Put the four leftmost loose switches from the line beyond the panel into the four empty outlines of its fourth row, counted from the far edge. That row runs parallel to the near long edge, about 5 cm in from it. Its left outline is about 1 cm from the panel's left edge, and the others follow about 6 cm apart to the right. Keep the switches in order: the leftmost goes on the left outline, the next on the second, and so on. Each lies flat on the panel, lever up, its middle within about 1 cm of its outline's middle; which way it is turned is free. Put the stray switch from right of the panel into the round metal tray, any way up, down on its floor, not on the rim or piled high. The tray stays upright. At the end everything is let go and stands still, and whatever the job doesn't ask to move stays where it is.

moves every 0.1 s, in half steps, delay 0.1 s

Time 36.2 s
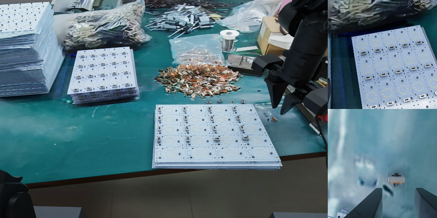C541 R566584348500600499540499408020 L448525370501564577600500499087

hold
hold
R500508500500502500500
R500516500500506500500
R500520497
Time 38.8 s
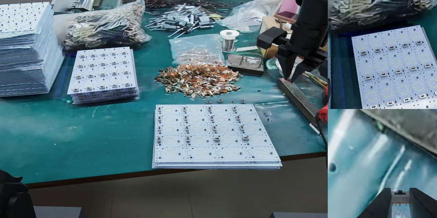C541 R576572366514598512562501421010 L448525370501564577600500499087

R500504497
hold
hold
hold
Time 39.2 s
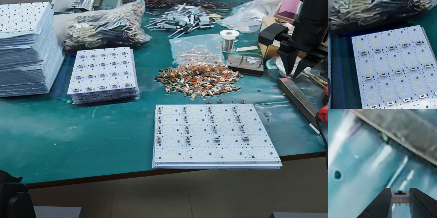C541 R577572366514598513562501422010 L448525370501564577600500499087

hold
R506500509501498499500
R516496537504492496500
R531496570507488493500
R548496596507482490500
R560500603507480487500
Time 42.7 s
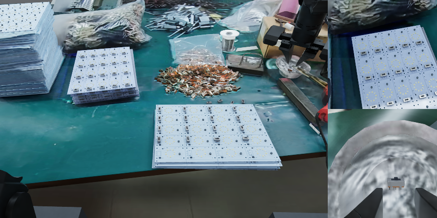C541 R598581401521594526579499438020 L448525370501564577600500499087

R470396460500500500531
R459402448500500500531
R472444466500500500518
R492482489
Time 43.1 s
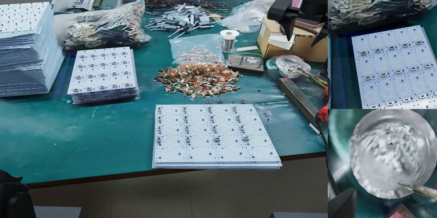C541 R591561394522594526579499438052 L448525370501564577600500499087

hold
hold
hold
hold
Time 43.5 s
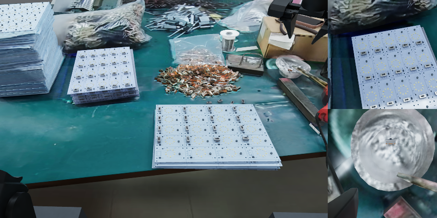C541 R591561393522594526578499438051 L448525370501564577600500499087

hold
hold
hold
hold
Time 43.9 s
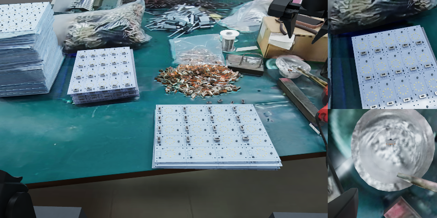C541 R591560393522594526578499438051 L448525370501564577600500499087

hold
hold
hold
hold
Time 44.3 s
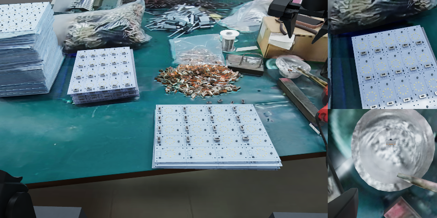C541 R591560393522594526578499438051 L448525370501564577600500499087

hold
hold
hold
hold
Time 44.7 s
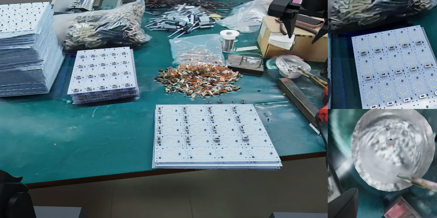C541 R591560393522594526578499438051 L448525370501564577600500499087

done
